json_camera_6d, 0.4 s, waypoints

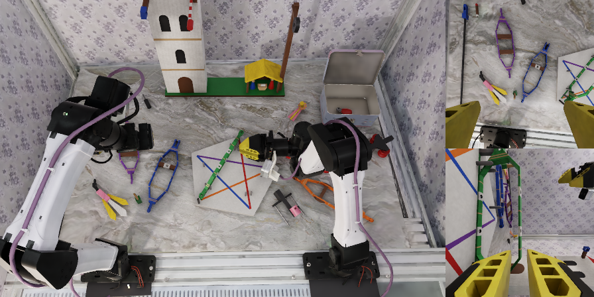R 63 -1 999, -100 3 2, -3 -49 -87, 16. L -242 -14 807, -3 13 99, 99 -12 4, 93. Camera 953, -2 -49 -87
{"right": {"position": [0.063, -0.001, 0.999], "rotation": [0.015, 0.869, -0.494, -0.028, -0.493, -0.869], "gripper": 0.016}, "left": {"position": [-0.242, -0.014, 0.807], "rotation": [-0.122, -0.985, 0.124, 0.992, -0.118, 0.042], "gripper": 0.093}}

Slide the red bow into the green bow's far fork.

{"right": {"position": [0.062, -0.002, 1.000], "rotation": [0.016, 0.877, -0.481, -0.021, -0.480, -0.877], "gripper": 0.016}, "left": {"position": [-0.243, -0.014, 0.807], "rotation": [-0.126, -0.984, 0.123, 0.992, -0.122, 0.038], "gripper": 0.093}}
